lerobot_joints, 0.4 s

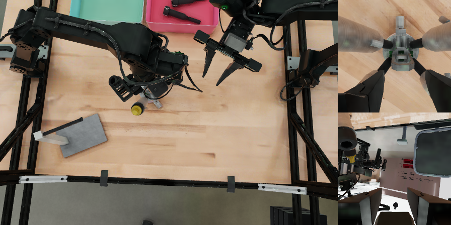R joints -12 80 57 -26 -67 -53, -87 -121 245, -84 44 -31, -43 -90 -12, 35. L joints -9 122 117 -84 0 39, -75 55 153, -1 -1 -100, -66 75 0, 39. Camera -309 -16 884, 20 0 -98, 4 -100 0
{"right_j1.pos": -11.5, "right_j2.pos": 79.7, "right_j3.pos": 57.5, "right_j4.pos": -25.8, "right_j5.pos": -66.7, "right_j6.pos": -52.9, "right_grip.pos": 43, "left_j1.pos": -9.4, "left_j2.pos": 121.8, "left_j3.pos": 117.4, "left_j4.pos": -84.4, "left_j5.pos": -0.2, "left_j6.pos": 38.7, "left_grip.pos": 49}

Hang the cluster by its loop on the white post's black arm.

{"right_j1.pos": -11.5, "right_j2.pos": 79.7, "right_j3.pos": 57.5, "right_j4.pos": -25.8, "right_j5.pos": -66.7, "right_j6.pos": -52.9, "right_grip.pos": 44, "left_j1.pos": -9.5, "left_j2.pos": 121.7, "left_j3.pos": 112.5, "left_j4.pos": -80.1, "left_j5.pos": -0.3, "left_j6.pos": 38.5, "left_grip.pos": 48}
